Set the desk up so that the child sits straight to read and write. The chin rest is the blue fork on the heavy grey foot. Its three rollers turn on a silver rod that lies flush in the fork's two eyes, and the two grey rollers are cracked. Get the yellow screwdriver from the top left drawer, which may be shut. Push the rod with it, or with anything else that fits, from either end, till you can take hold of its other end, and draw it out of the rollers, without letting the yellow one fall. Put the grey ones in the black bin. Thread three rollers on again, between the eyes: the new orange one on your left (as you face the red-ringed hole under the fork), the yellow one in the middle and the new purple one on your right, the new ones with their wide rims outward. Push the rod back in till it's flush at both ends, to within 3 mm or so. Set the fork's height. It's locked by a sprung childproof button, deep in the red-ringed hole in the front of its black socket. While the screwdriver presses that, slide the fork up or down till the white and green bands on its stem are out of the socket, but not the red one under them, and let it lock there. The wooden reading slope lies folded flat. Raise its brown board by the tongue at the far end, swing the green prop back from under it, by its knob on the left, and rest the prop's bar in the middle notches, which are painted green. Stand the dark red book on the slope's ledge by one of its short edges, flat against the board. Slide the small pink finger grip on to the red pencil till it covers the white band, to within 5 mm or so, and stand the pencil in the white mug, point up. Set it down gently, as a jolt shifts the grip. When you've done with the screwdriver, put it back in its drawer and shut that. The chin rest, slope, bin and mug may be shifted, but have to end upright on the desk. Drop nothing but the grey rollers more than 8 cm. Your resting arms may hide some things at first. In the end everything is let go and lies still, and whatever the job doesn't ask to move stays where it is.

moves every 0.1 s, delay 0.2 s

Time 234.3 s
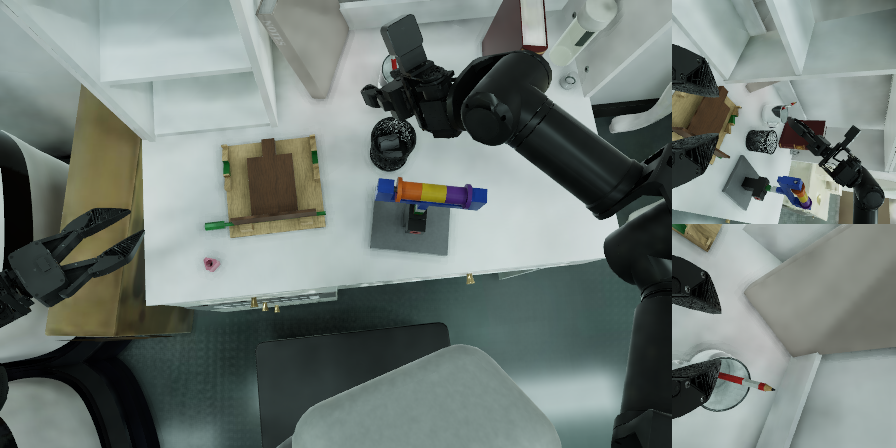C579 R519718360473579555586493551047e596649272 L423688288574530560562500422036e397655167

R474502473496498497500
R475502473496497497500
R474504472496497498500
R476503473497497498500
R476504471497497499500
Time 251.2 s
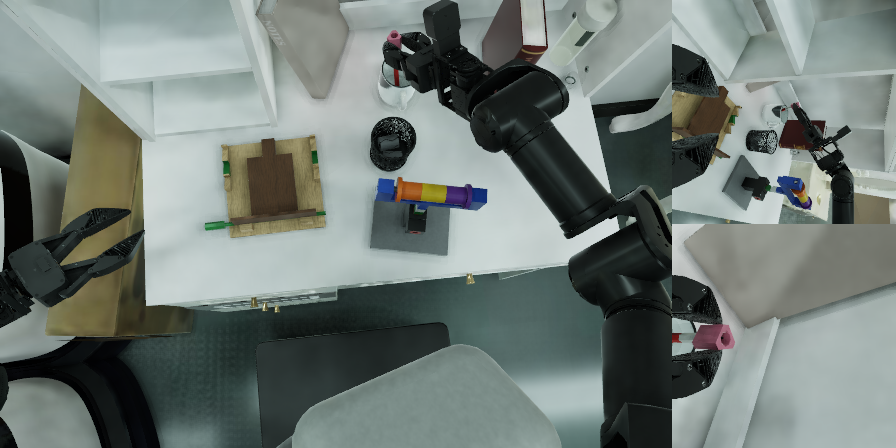C579 R529721386460558571587499549025e592662266 L423688288574530559562500422036e397655167

R501509497498500499490
R501511496
R500507497
R500505498
R500507497
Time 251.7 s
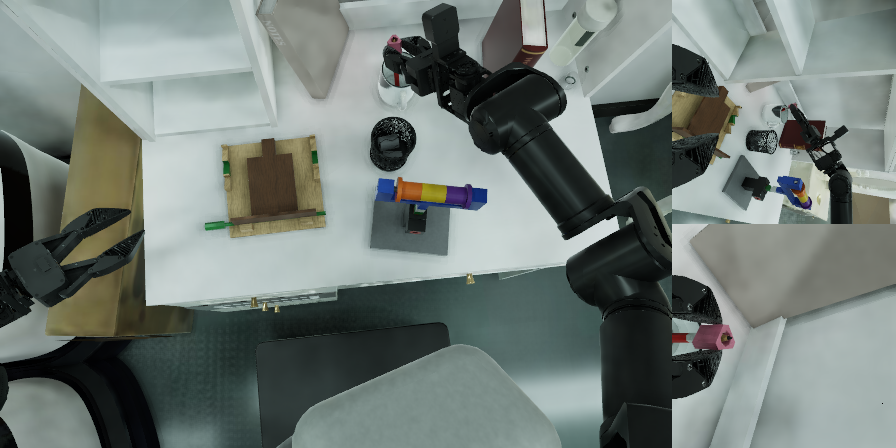C579 R529724385461559571587499549025e592663266 L423688288574530559562500422036e397655167

R501509496
R500508497
R501508497
R500508497
R501510496
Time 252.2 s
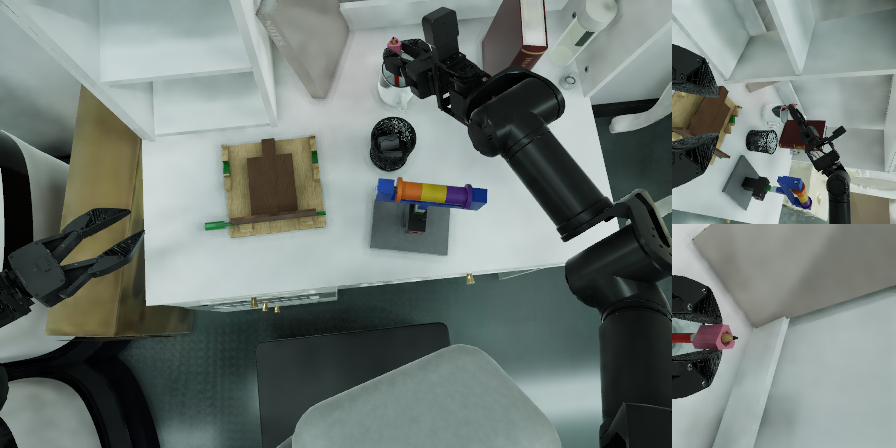C579 R529725385461559571587499549025e592663265 L423688288574530559562500422036e397655167

R501510496
R500506497
R500503498
R500503498
R500503498
